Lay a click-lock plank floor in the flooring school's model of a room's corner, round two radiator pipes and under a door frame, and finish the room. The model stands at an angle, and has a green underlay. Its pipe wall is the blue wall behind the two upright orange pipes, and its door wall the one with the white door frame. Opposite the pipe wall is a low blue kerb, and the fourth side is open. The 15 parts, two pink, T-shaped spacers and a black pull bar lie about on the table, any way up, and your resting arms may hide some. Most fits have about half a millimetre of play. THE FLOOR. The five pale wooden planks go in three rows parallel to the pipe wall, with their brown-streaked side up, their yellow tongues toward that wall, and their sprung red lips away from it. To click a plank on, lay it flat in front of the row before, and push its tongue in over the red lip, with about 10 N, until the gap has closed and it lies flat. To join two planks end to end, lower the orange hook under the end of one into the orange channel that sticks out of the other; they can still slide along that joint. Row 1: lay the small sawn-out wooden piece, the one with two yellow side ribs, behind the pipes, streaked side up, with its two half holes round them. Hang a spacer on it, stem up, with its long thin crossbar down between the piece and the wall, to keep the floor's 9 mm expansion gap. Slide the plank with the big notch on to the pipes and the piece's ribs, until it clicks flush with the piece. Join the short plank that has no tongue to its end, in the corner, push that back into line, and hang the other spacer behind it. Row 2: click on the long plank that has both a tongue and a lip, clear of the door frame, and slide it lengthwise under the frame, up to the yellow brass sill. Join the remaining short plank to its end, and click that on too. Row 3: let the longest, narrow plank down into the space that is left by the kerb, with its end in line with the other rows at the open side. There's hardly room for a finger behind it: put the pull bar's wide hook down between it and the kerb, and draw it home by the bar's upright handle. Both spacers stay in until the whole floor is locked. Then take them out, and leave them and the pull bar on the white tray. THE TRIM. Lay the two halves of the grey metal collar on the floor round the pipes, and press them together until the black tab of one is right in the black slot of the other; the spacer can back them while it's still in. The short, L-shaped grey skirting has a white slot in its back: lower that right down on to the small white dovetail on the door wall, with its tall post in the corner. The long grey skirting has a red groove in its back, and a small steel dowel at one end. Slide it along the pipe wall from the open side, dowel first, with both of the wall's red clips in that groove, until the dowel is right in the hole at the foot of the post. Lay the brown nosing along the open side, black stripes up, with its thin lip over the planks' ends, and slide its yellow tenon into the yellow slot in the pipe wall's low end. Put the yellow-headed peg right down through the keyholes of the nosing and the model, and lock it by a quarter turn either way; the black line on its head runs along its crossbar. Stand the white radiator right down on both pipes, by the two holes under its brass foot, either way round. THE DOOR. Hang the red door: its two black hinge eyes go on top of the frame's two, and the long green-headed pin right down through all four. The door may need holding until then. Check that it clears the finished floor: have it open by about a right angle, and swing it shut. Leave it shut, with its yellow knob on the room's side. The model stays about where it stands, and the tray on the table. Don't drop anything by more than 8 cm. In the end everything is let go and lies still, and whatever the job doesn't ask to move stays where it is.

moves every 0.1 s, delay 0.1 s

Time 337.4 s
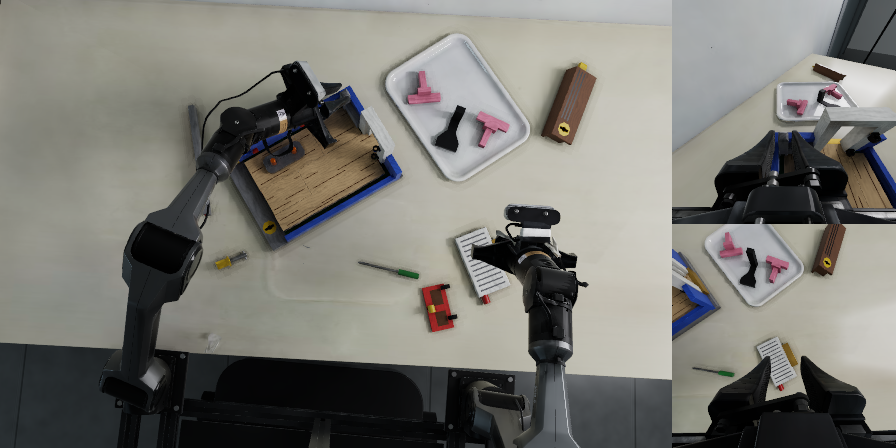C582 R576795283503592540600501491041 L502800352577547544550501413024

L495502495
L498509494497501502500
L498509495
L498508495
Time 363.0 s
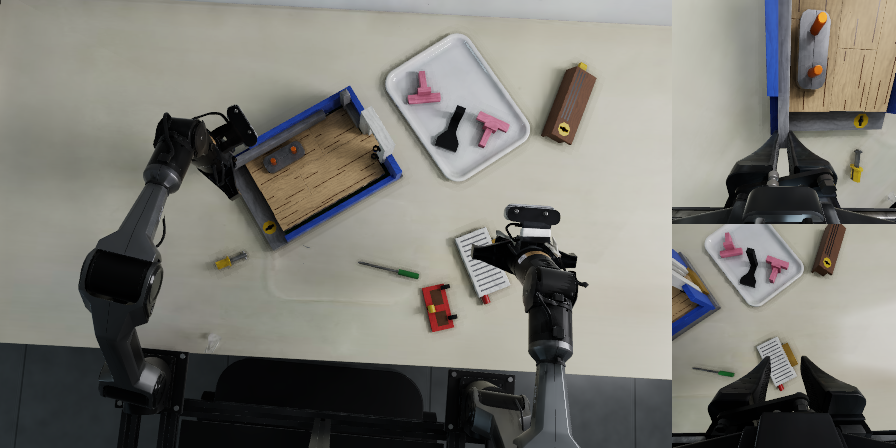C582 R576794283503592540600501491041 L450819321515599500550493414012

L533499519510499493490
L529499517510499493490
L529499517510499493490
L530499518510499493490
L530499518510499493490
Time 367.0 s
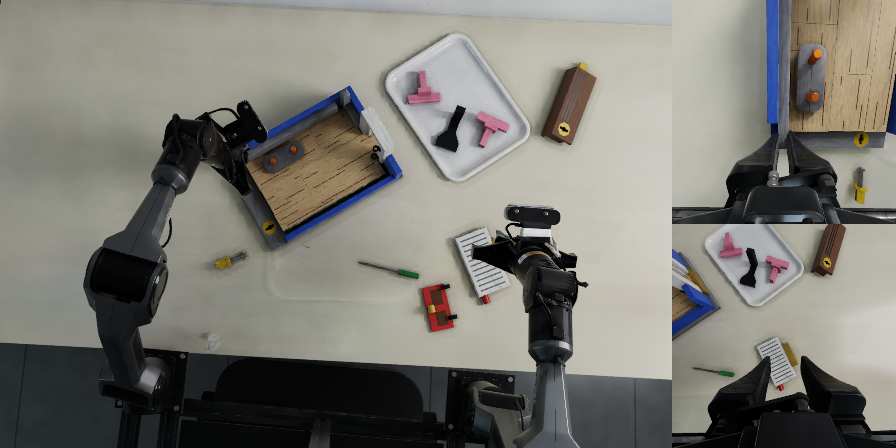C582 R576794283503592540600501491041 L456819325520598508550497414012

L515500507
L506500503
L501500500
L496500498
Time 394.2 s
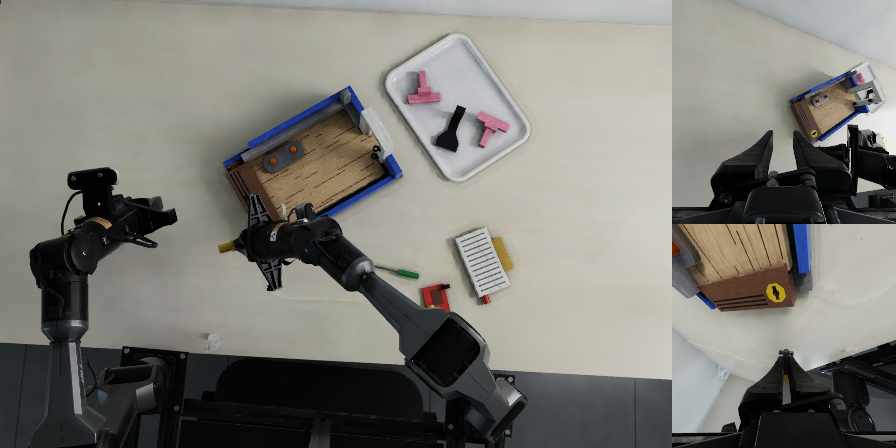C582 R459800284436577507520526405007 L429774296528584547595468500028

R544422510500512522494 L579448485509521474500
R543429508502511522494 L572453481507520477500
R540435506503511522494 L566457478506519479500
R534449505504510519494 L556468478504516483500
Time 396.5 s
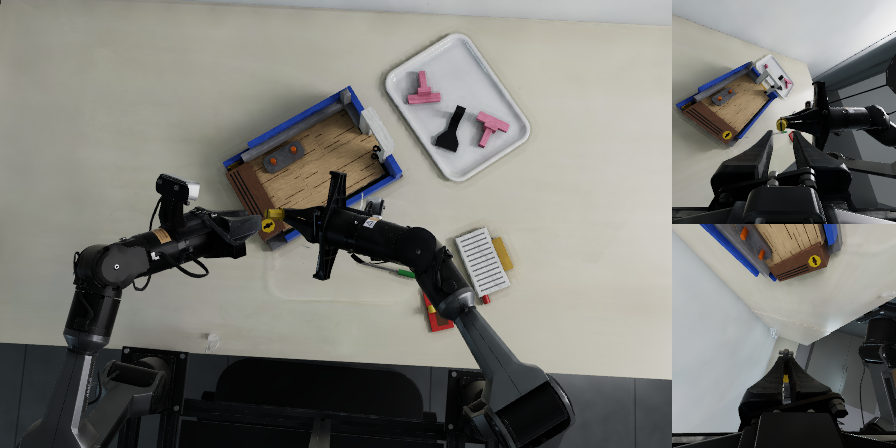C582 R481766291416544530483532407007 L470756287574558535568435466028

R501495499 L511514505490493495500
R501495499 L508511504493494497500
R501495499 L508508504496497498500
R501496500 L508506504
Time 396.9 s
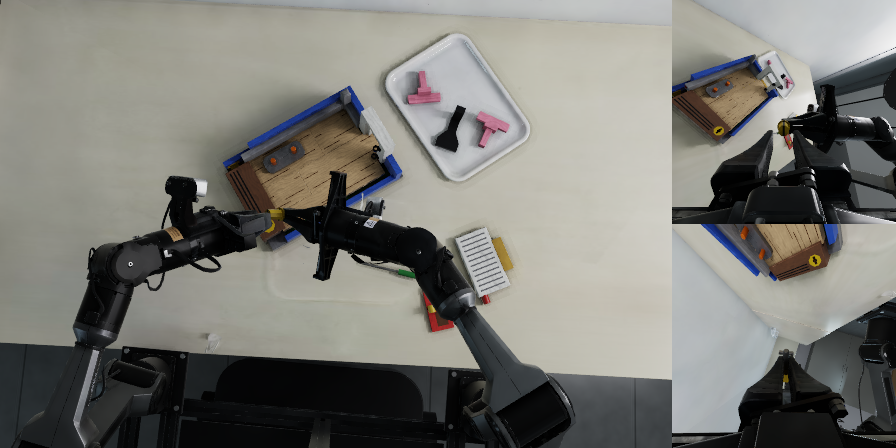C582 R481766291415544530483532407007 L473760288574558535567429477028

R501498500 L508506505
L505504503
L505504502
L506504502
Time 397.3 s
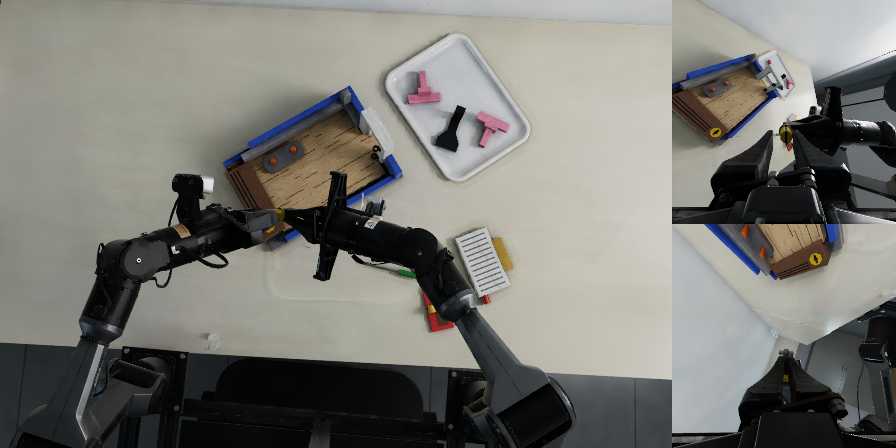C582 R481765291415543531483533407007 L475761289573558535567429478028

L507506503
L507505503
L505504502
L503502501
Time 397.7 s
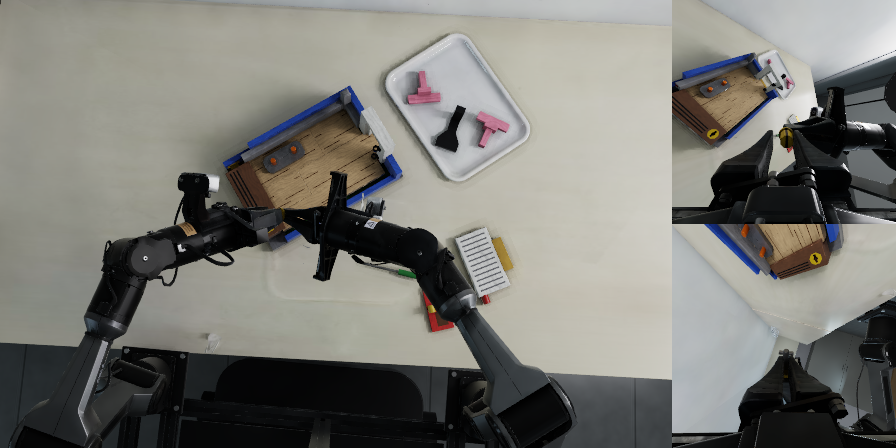C582 R481765291415543531483532407007 L477763290573558535567429478028

hold
hold
hold
L501501500500500500471
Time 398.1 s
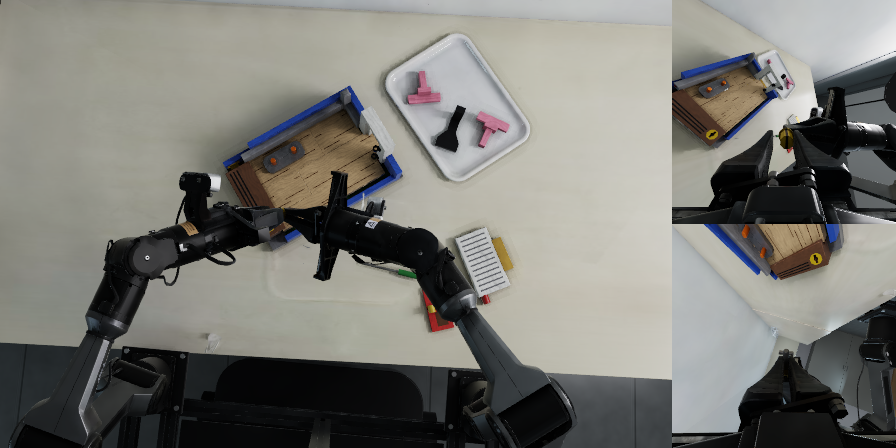C582 R481765291415543531483532407007 L477763290574558535567429478028

L500500500501500500471
R500498501 L498501501501500501486
R499498501 L498501501501500501486
R499498501 L498501501501500501486
R499498501 L498501501
R499498501 L498501501
R499498501 L498501501
R499498500 L498501501
R499498500
hold
R499498500
hold
R499498500
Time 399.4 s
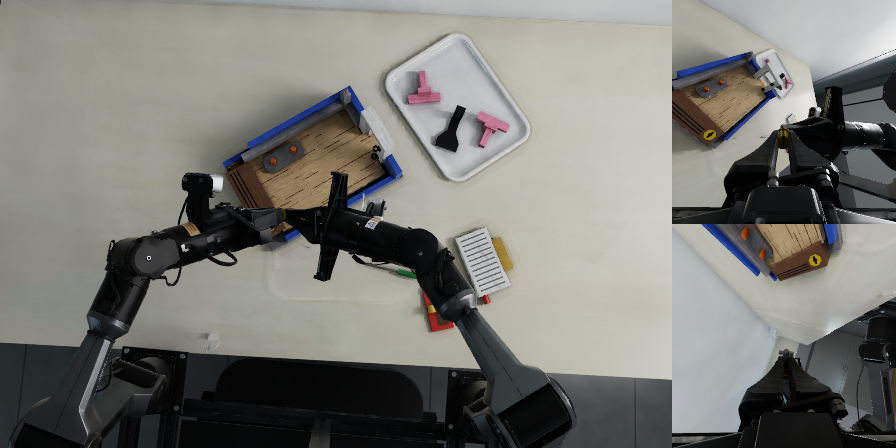C582 R481766291415544531483532407007 L478763290574558534566428477014

hold
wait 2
R500499501500500500529
R500500501500500500529
R500502500500500500520
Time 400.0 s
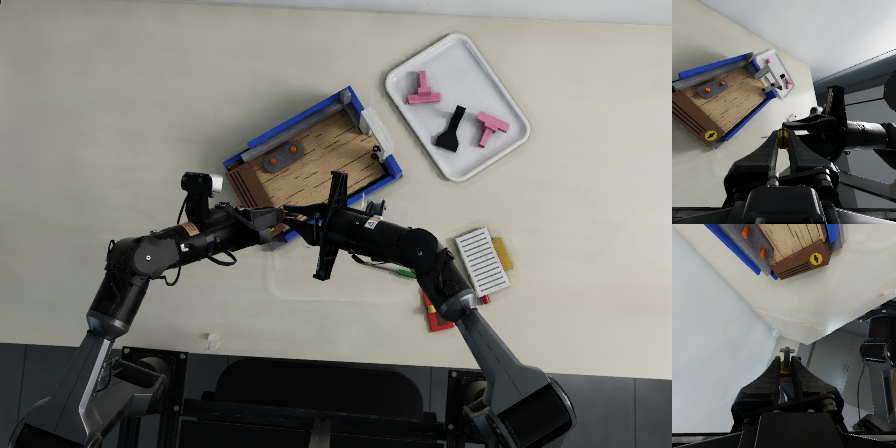C582 R481765291415543531482532407024 L477763290574558535567429477014

R501505499 L502498499
R509502497 L502497499
R517498494 L502497499
R525495491 L502497499
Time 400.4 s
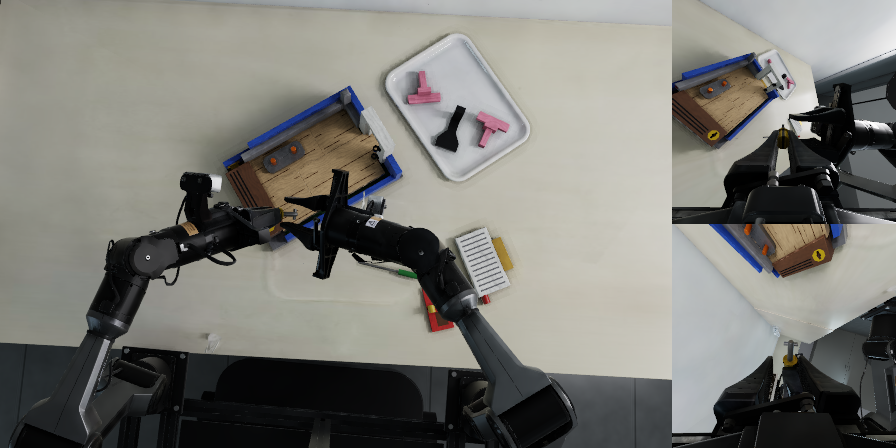C582 R483762292415541533480533408035 L477764290573558535567430477014

R528497486 L502497499
R536502488505496491500 L503493499500503502490
R543507491512494485500 L504489499502506506490
R557520497521489472500 L502503501506515518490
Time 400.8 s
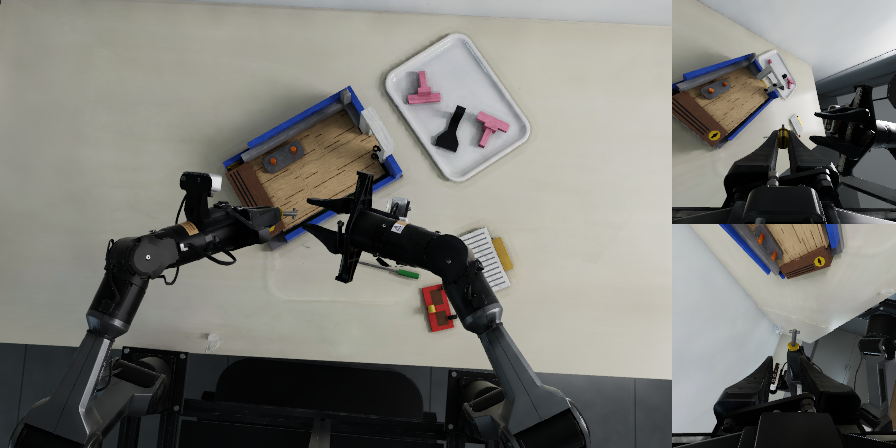C582 R492758290416542534481537409035 L477763290573559535568431476014

R567533500528486463500 L500520501509523528490
R575542501530482456500 L494544502511532538490
R577545501529480453500 L489558504512538543490
R578546498524478452500 L486564505511540543490
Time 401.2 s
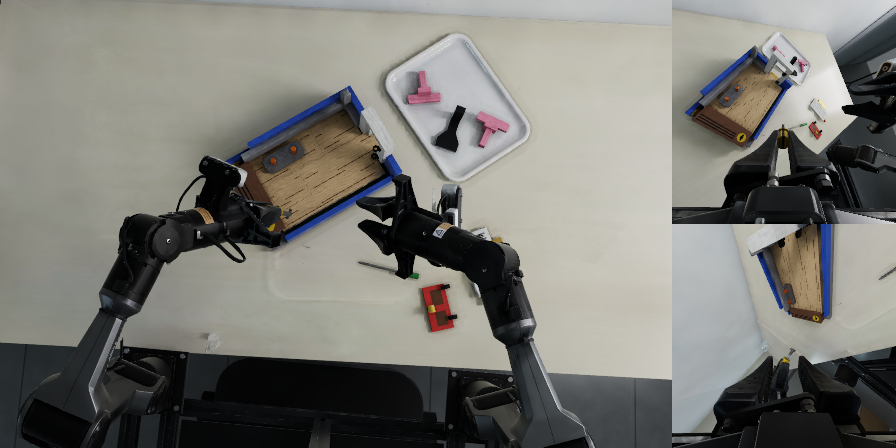C582 R517765292434562541518567428035 L475774292554581523576464446014

R579545496521478452500 L484565506510540540490
R580544492516476452500 L486558504507533531490
R581542490512475451500 L489552503505526523490
R579539487507474452500 L495543501503515513490
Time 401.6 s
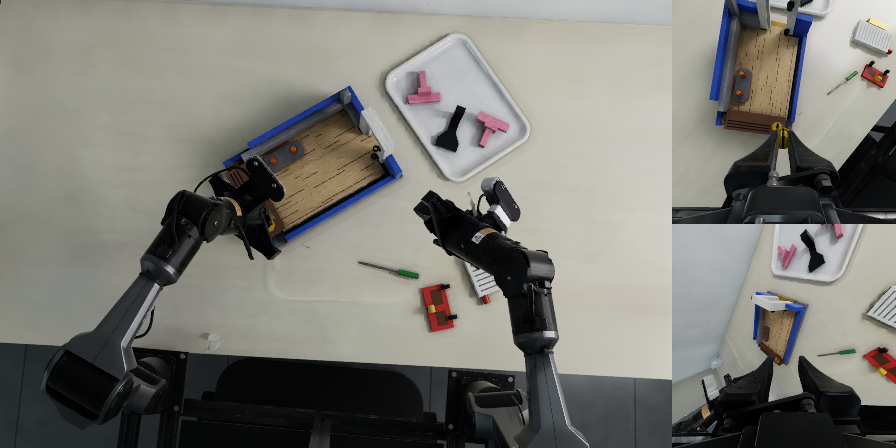C582 R539775292458578545561562450035 L470793294529595514559494419014

R578537484504474454500 L499537500501508506490
R569534482500476459500 L501527500500503501490
R562532481498477463500 L502519500
R549529484497480470500 L503510499
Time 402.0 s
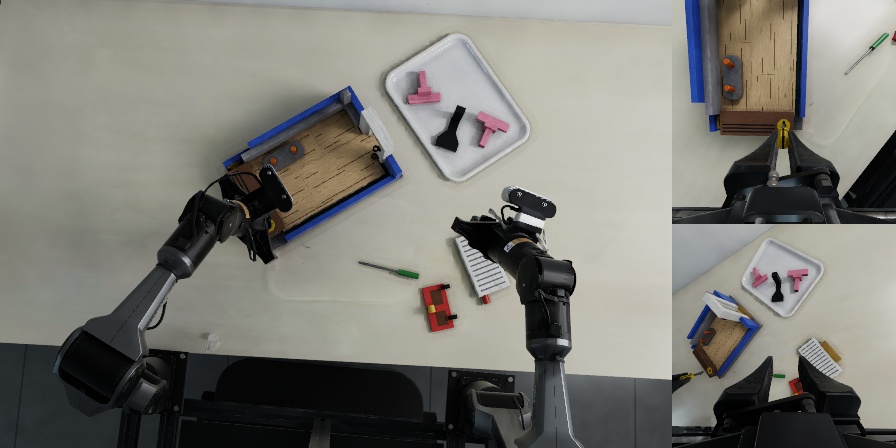C582 R565785287489590543594523475035 L468805294522597513550500413014

R539528486497483476500 L504505499
R525525489497488484500 L504502498
R516522492497492490500 L504501498
R508515494498495494500 L503501497
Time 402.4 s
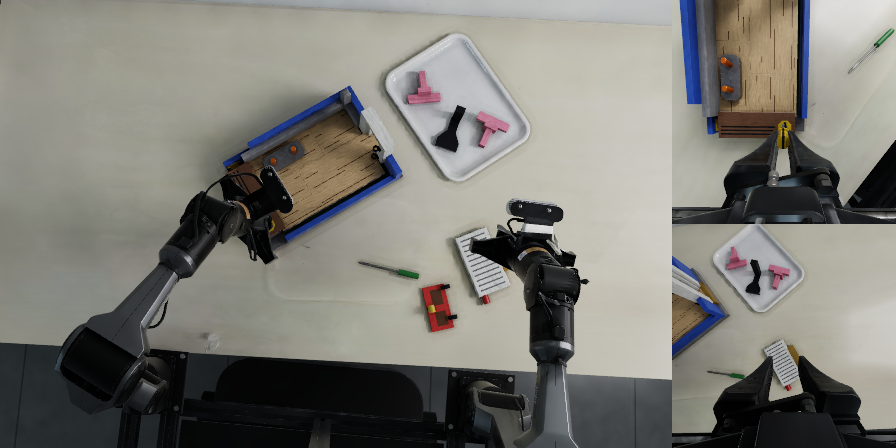C582 R575792284501591541599504488035 L468806294523596514549501413015

R505511495498497496500 L503501497
R503510495498497497500 L503501497
R503509495498497498500 L503501498
R502509495498498498500 L503501498
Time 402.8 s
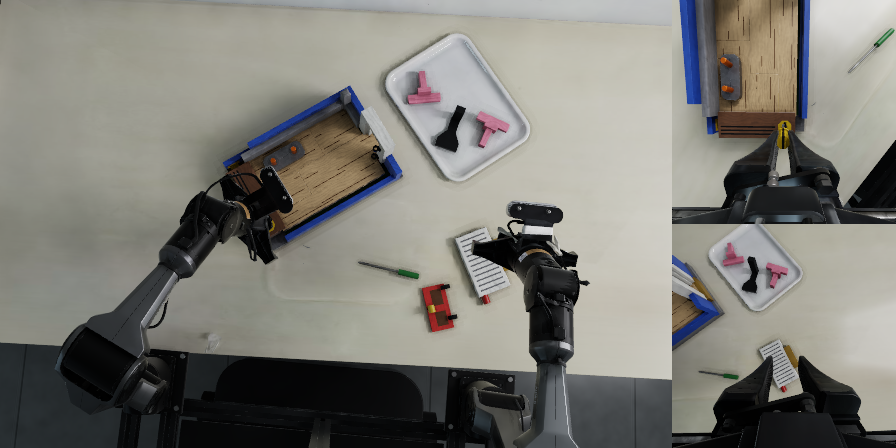C582 R576792284502591541599503489035 L468806294523596513550500413015

R502509495498498498500 L503501498
R501508495498498498500 L502501498
R501508495498498498500 L502501498
R501508495498498498500 L502501498
R501508495498498498500 L502501498
R502508495498498498500 L502501499
R502508495498498498500 L502500499
R501508495498498498500 L502500499
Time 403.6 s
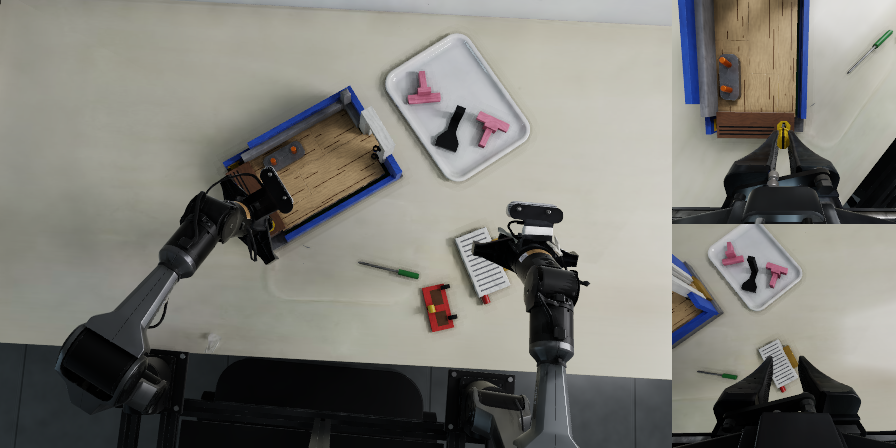C582 R576793284503591541599502489035 L469806294523596513550500413015

R501508496498498498500 L502500499
R501508495498498498500 L502500499
R501508495498498498500
R501508495497498498500
R502508495498498498500
R502508495498498499500
R501508495498498499500
R500508496498498499500
R501508495498498498500
R501508495498498498500 L499505500
R500508495498498499500 L498510500500499500490
R500508496498498499500 L498509500
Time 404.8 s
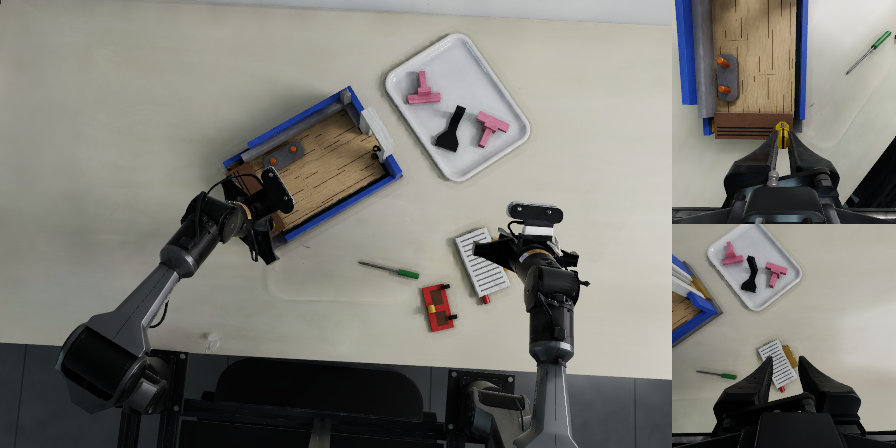C582 R576793284503591541599502489035 L469807294524596513550499413015

R500508496498498499500 L498506500
R501508495498498498500 L498503500
R501508495498498498500 L498501500
R501508496498498499500
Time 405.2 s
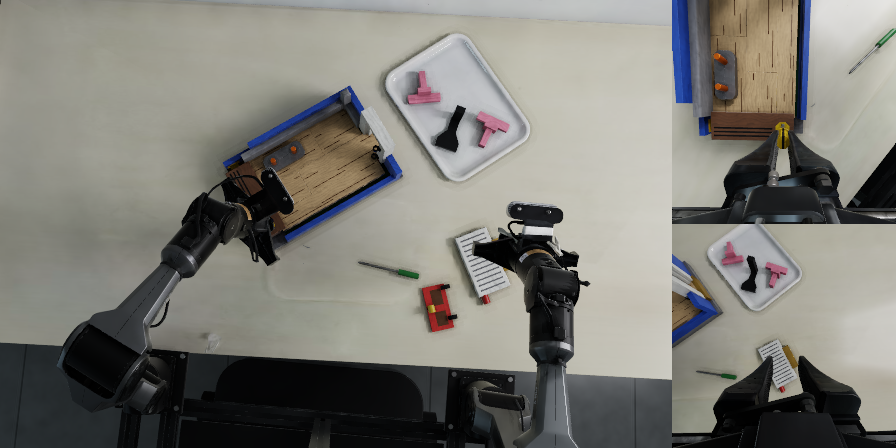C582 R576793284503591541599502489035 L469809294523596513551499414015

R500508496498498499500
R500508496498498499500
R501508495498498498500
R501508495498498498500
R500508496498498499500
R501508496498498499500
R500508496498498499500
R501508495498498498500
R501508495498498498500
R500508496497498499500 L499500501501500501490
R500508495497498499500
R501508495498498499500
R501508496498498499500
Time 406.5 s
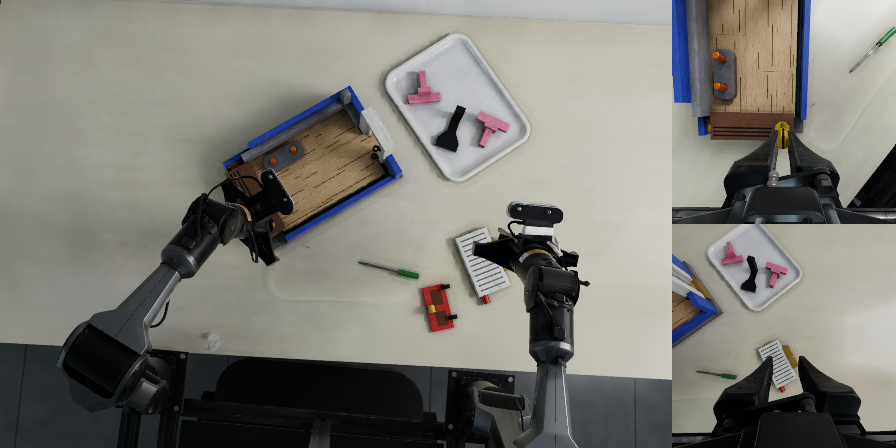C582 R576793284503591541599502489035 L469809294523596513551499414015

R500508496498498499500
R501508495498498498500
R501508495497498499500
R500508496498498499500
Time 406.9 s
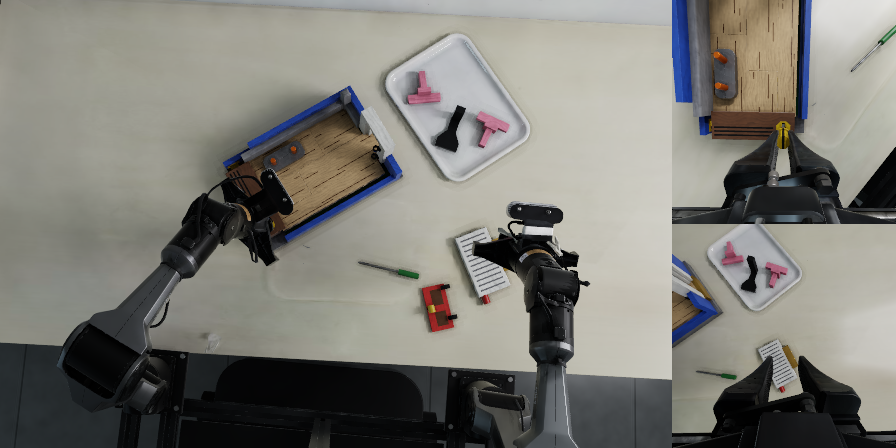C582 R576793284503591541599502489035 L468809294523596513550500414015

R500508496498498499500
R501508495497498499500
R501508495498498499500
R501508495498498498500
R500508495497498498500
R500508496497498499500
R501508495498498499500 L501499499
R501508495498498499500 L502499498
R500508496497498499500 L502500499
R500508495497498499500 L501500499
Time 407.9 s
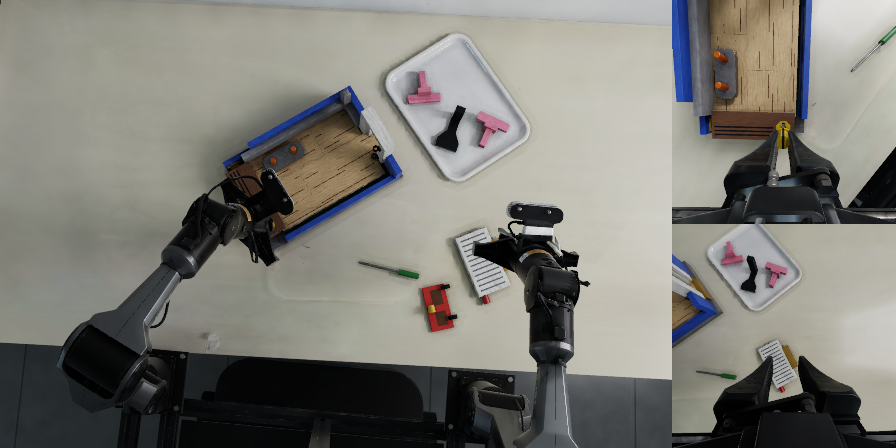C582 R576793284503591541599502489035 L469809293523597513551500414015

R500508495498498499500
R500508496498498499500
R500508496497498499500
R500508496498498499500
R500507496498498499500
R500508495498498499500
R500508495497498499500
R500508495497498499500
R500508495498498499500
R500508496498498499500
R500508496498498499500
R500508495497498499500 L500501500
R500508495497498499500 L499501501
R500508496498498499500 L499503501
R500508496498498499500 L500504500
R500508495497498499500 L500508500
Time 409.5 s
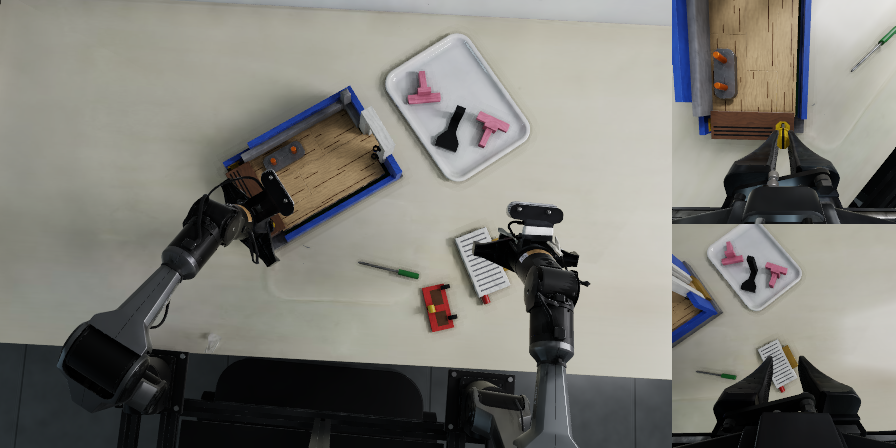C582 R576793284503591541599502489035 L468810293523596514551500414015

R500508495497498499500 L500511500
R500508496498498499500 L500509500
R500508496498498499500 L501507500
R500508495498498499500 L501506500
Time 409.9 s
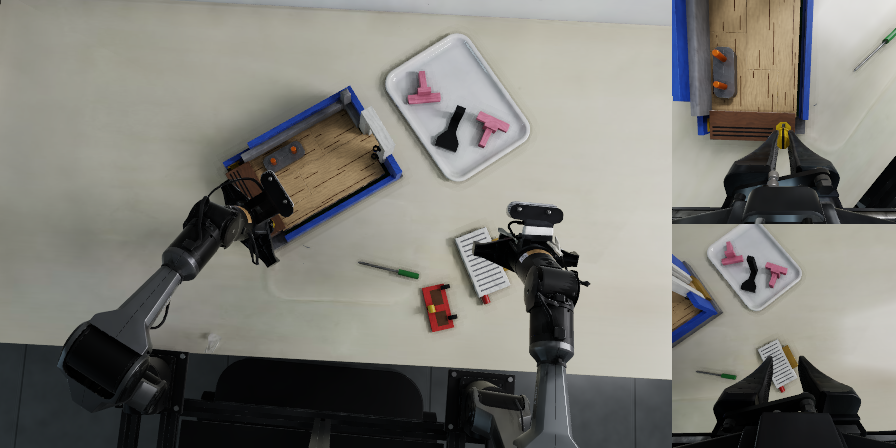C582 R576793284503591541599502489035 L468811294523596515551501414015

R500508495497498499500 L500505500
R500508495497498499500 L500505500
R500508496498498499500 L501505500
R500508495498498499500 L501505500
R500508495498498499500 L500505500
R500508496497498499500 L501504500
R500508496497498499500 L501504500
R500508495498498499500 L501504500
R500508495498498499500 L500504500
R500508496497498499500 L500504500
R500508496498498499500 L501503500
R500508495498498499500 L501503500
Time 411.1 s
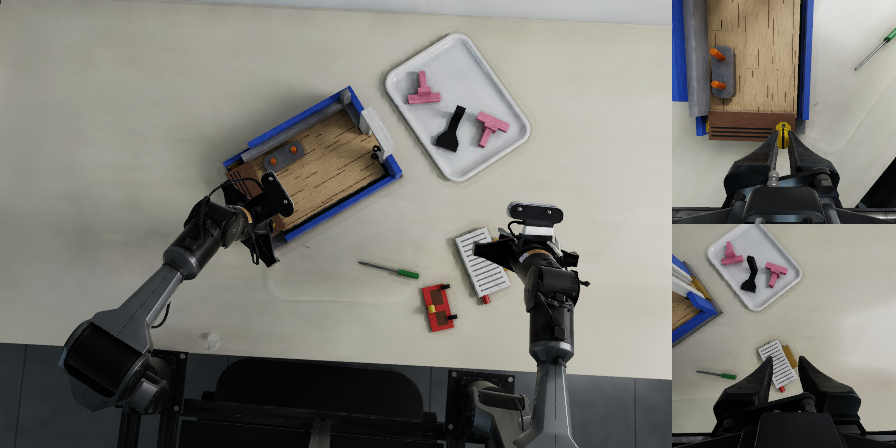C582 R576793284503591541599502489035 L468812294522596514551501414015

R500508495497498499500 L500503500
R500508496497498499500 L501503500
R500508496498498499500 L501503500
R500508495498498499500 L500503500
R500508496498498499500 L500503500
R500508496497498499500 L500503500
R500508495497498499500 L501503500
R500508495498498499500 L501502500
R500508496498498499500
R500508496498498499500
R500508495498498499500
R500508495497498499500 L501505500
R500508496497498499500 L501508500
R500508496498498499500 L502508501
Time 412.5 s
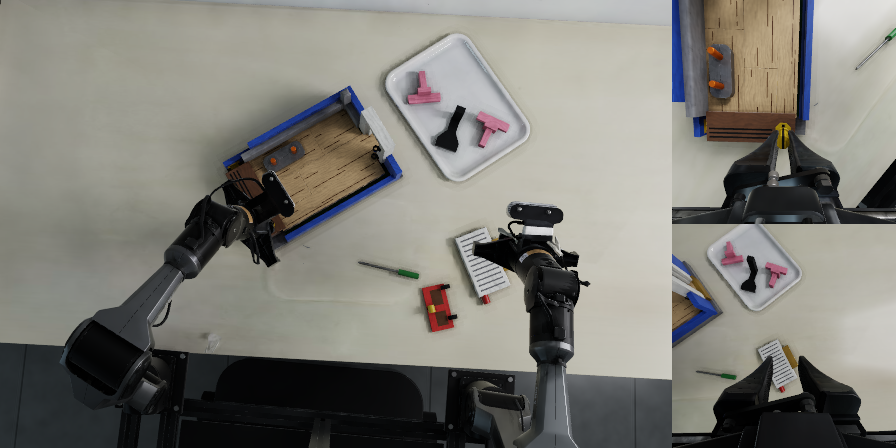C582 R576793284503591541599502489035 L468812294522597514551501414015

R500508495498498499500 L502507502
R500508495497498499500 L501506501
R500508496497498499500 L500506500
R500508496498498499500 L500507500
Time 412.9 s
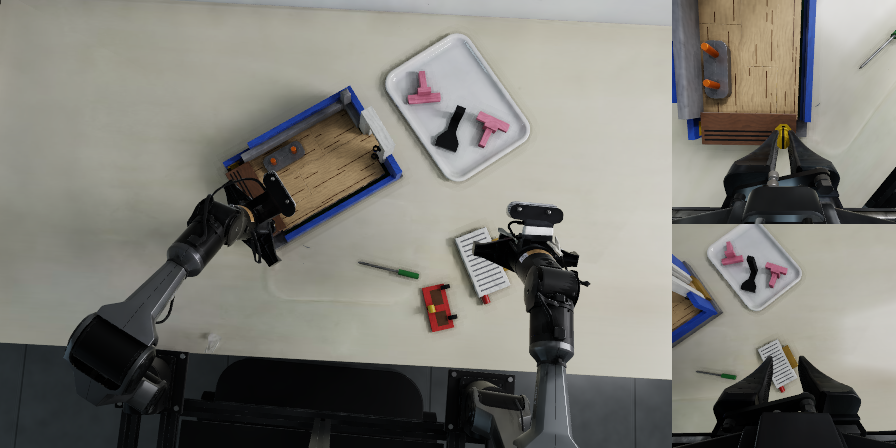C582 R576793284503591541599502489035 L469815294522597513551500414015

R500508495498498499500 L500508500
R500508495498498499500 L501510499
R500508496497498499500 L500512499
R500508496497498499500 L500510500
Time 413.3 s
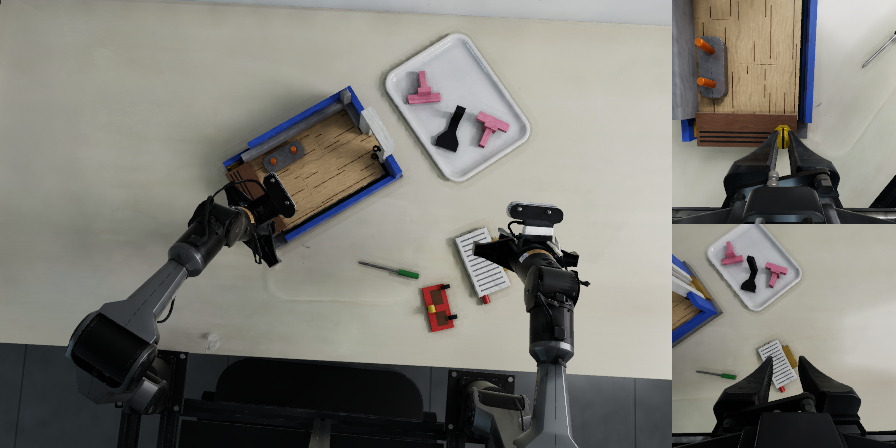C582 R576793284503591541599502489035 L469818294522597513551500414015

R500508495498498499500 L500506500
R500508495498498499500 L500502500
R500508495497498499500 L500500500
R500508496497498499500
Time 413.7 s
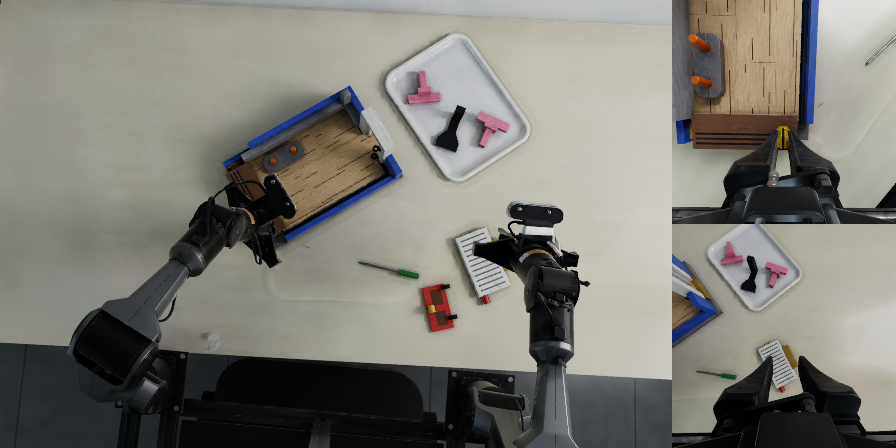C582 R576793284503591541599502489035 L469818294523596513551500414015

R500508496498498499500
R500508495498498499500
R500508495498498499500
R500508496497498499500
R500508496497498499500
R500508495498498499500
R500508495498498499500
R500508496498498499500
R500508495497498499500
R500508495497498499500
R500508495498498499500
R500508496498498499500
R500508496497498499500 L500502500
R500508495498498499500 L500503500
R500508495498498499500 L500502500500492499490
R500508496497498499500 L500502500500484499490
R500508496497498499500 L500502500500469499490
R500508495498498499500 L500502500500459499490
R500508495498498499500 L500502500500448499490
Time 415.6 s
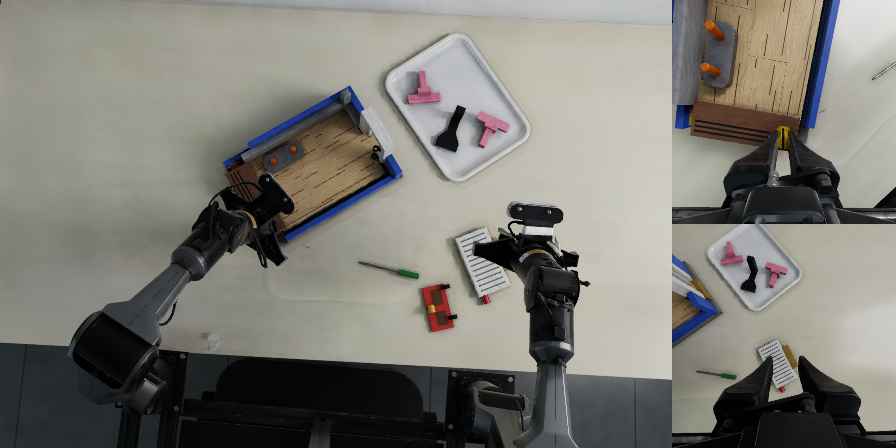C582 R576793284503591541599502489035 L469818294518596519572500431015

R500508496497498499500 L500502500500460499490
R500508496498498499500 L500501500500454499490
R500508495498498499500 L500501500499447499490
R500508495498498499500 L500501500499437499490
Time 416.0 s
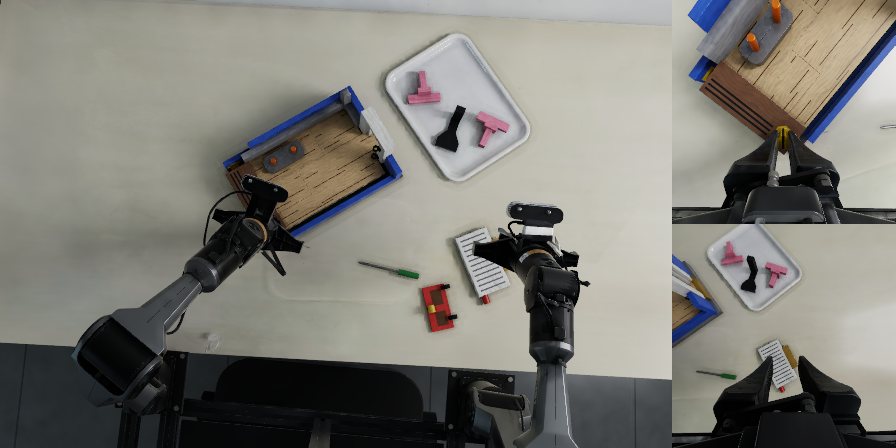C582 R576793284503591541599502489035 L469818294506596526598499478015

R500508496497498499500 L499501500499440500490
R500508496497498499500 L499500501499445500490
R500508495498498499500 L499500501500459500490
R500508495498498499500 L499500500500470500490
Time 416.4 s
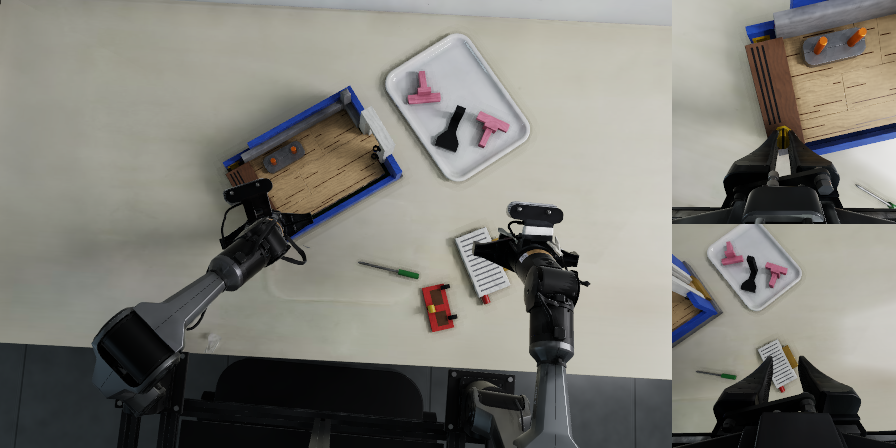C582 R576793284503591541599502489035 L469818294490597524592500540015

R500508495497498499500 L500500500500483501490
R500508496497498499500 L500500500500492501490
R500508496498498499500 L500500500500497501490
R500508495498498499500
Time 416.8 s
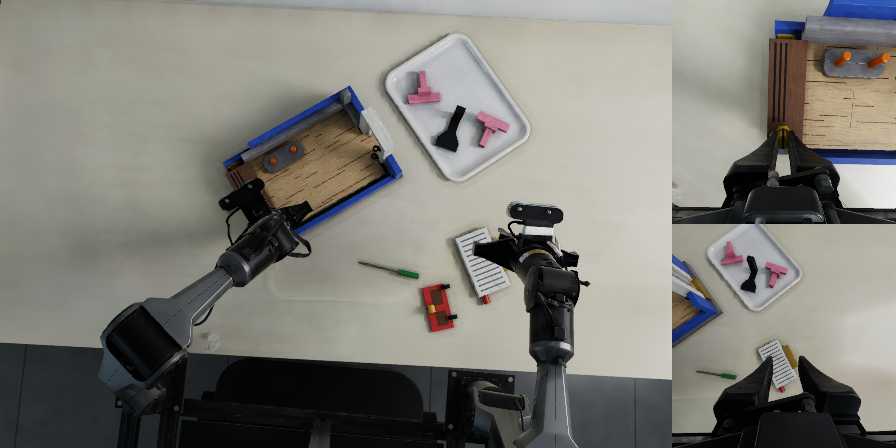C582 R576793284503591541599502489035 L469818293487597523585499552015

R500508495498498499500
R500508496497498499500
R500508496497498499500
R500508495498498499500
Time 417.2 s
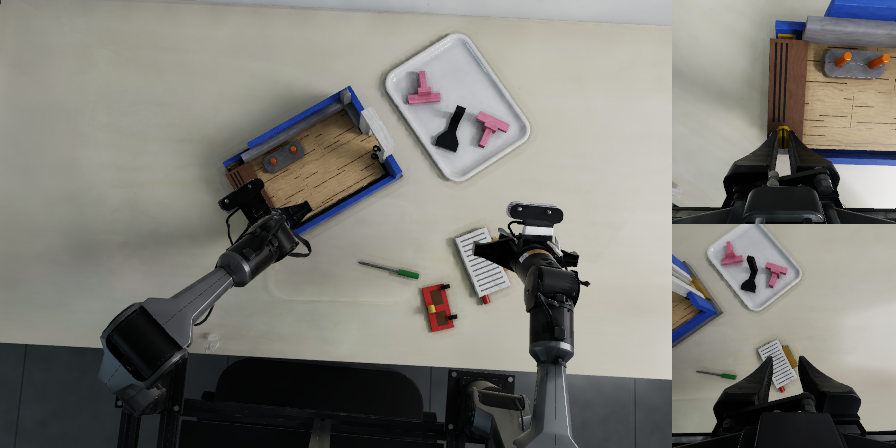C582 R576793284503591541599502489035 L469818293487597523585499553015

R500508495498498499500
R500508495497498499500
R500508496497498499500
R500508495498498499500
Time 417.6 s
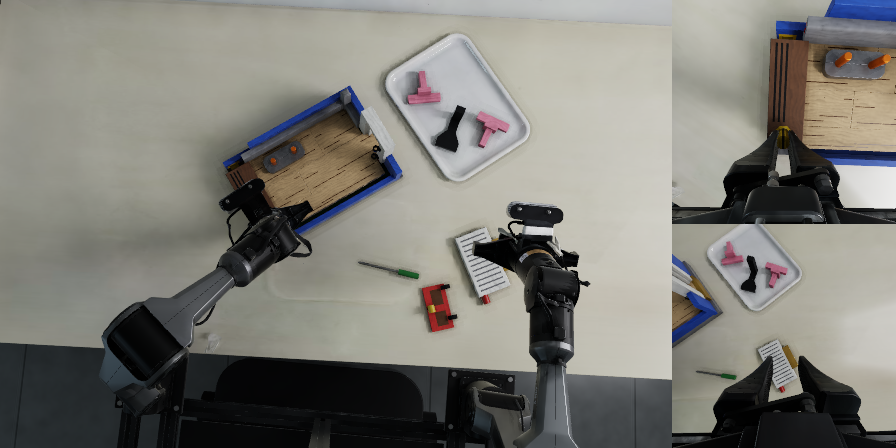C582 R576793284503591541599502489035 L469818293486596523585500553015

R500508495498498499500
R498507495495494498540 L500500500500500500515
R496506494492489497540 L500500500500500500515
R493526490485479495540 L500500500500500500511
R491547486480471493530 L499498501
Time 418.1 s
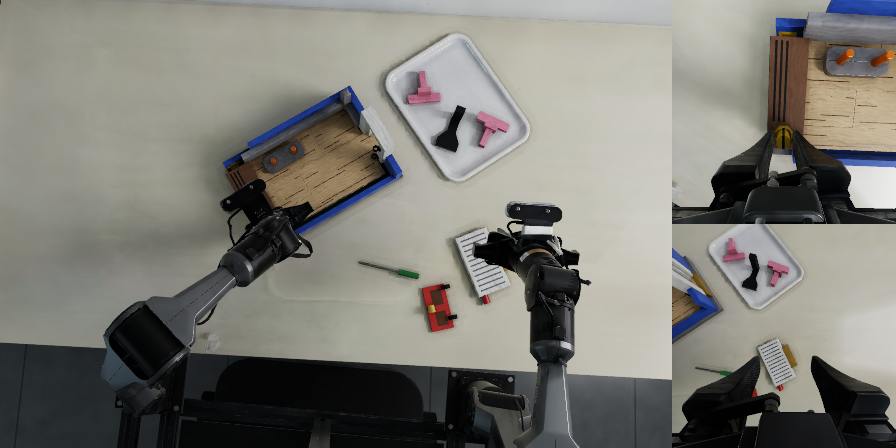C582 R576793284502593538600499497082 L469819293485596522585501553028

R490560483479470494517 L500488500
R490564480480472496505 L500478499
R493556482485478497500 L500467499
R494548485489483498500 L499459499
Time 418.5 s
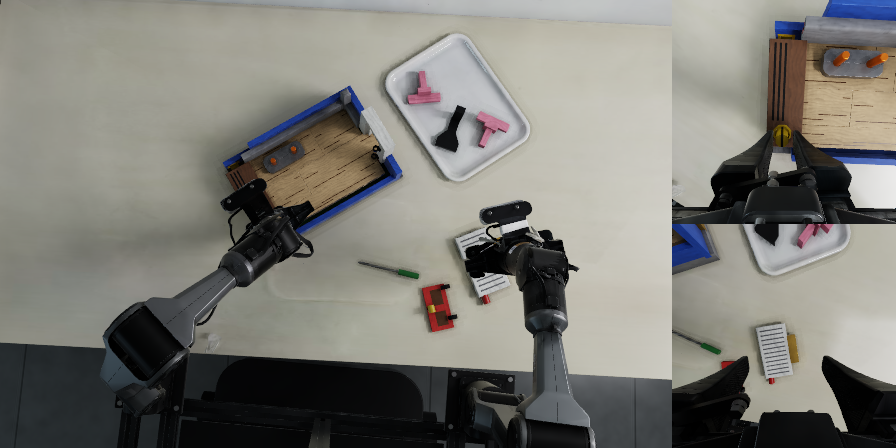C582 R573808280499598521597496523099 L469816293486596523585500553028

R496536488493489499500 L482453504499507498500
R497529490495493499500 L464449508498513497500
R498520491496495500500 L442451511499520497500
R498514491497496500500 L428455510501525497500
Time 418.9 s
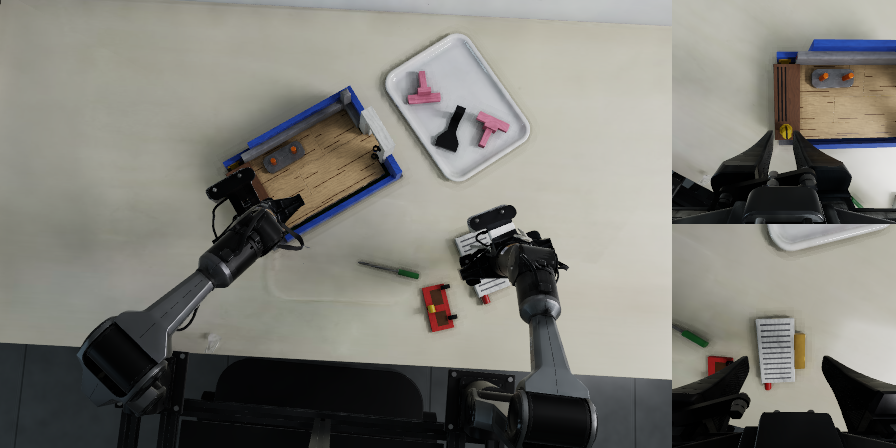C582 R573817279498599516594497533099 L461800297492597524590497543028

R498511491497497500500 L422466503504529499500
R498510491496497500500 L423475496506530500500
R498510491496498500500 L432485491508528502500
R498510490496498500500 L441491491511526503500
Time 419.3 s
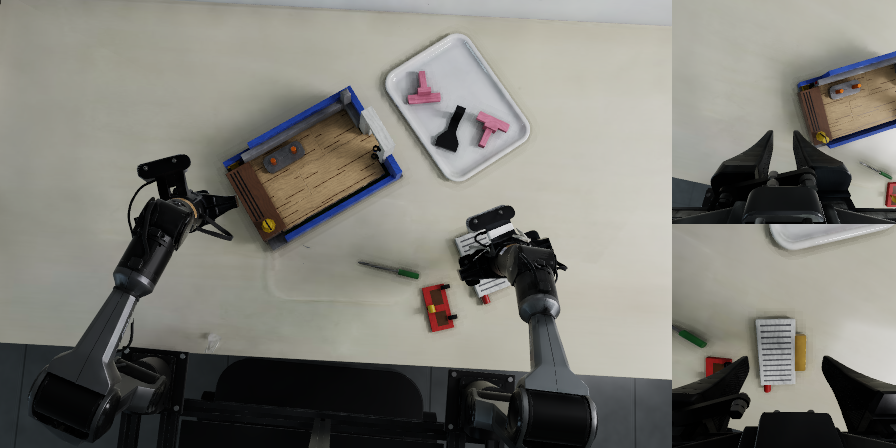C582 R573818279498599516594496534099 L438791297500596527598495518028

R498509490496498500500 L454500491511521504500
R498509491496498500500 L464507492511517505500
R498510491496497500500 L478510495508510503500
R498510490496497500500 L488511497506506502500
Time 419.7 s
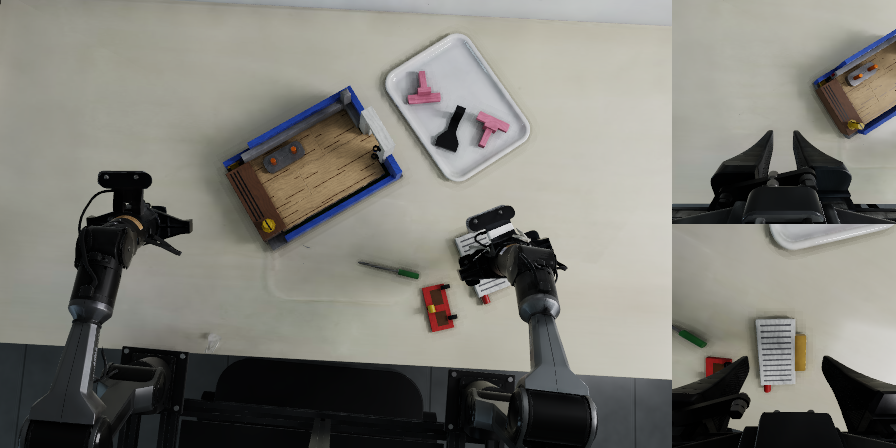C582 R573818279498599516594496534099 L421793294503593536600499493028

R498509491496498500500 L495506499504502500500
R498509491496498500500 L497501500503501500500
R498509491496498500500 L498497500
R498509490496497500500 L499497500
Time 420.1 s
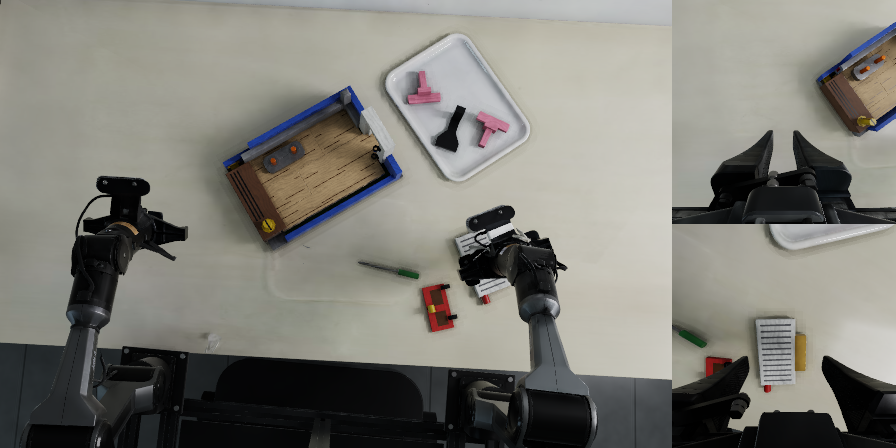C582 R573818279498599516594496534099 L420795294503593537600500491028

R498509491496497500500 L499497500
R499508492497498500500 L499497500
R499508492497498500500 L499497500
R499507492497498500500 L499497500
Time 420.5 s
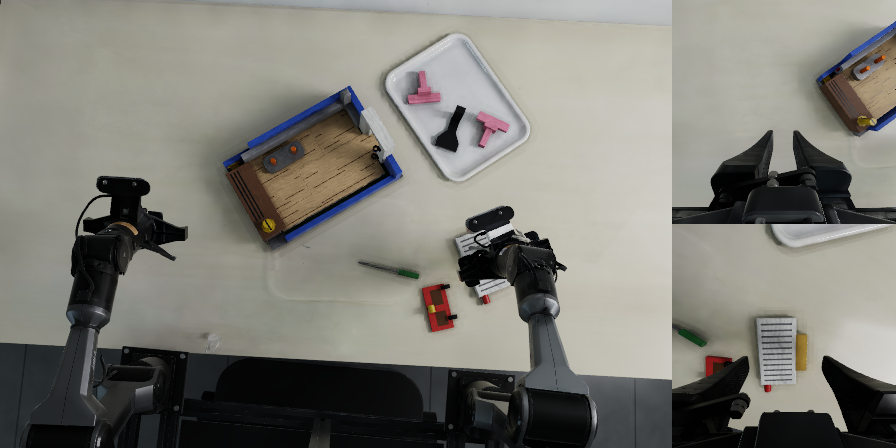C582 R572818279498599515594497534099 L420795294503593538600500491028

R499507493497498500500 L499498499
R499507493497498500500
R499507493497498500500
R499507493497498500500
